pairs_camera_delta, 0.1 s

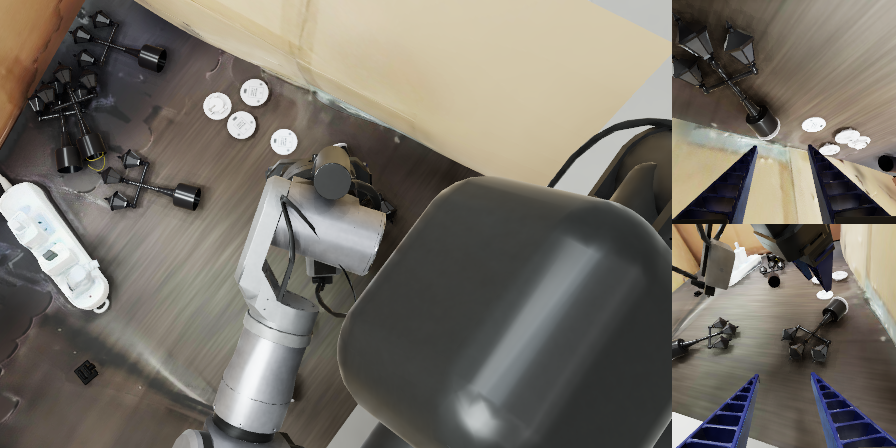R 111 36 1063, -87 -18 46, 35 -88 32, 53. L -22 -75 1077, -1 -22 97, -100 4 0, 53. Camera 1121, 0 -17 -98

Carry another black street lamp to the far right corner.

R: position x=+1 y=+1 z=+1 rotation rx=-0.1 ry=+0.0 rz=-0.2 grip=+1 | L: position x=+15 y=-1 z=+5 rotation rx=+1.6 ry=+0.4 rz=-6.4 grip=+1
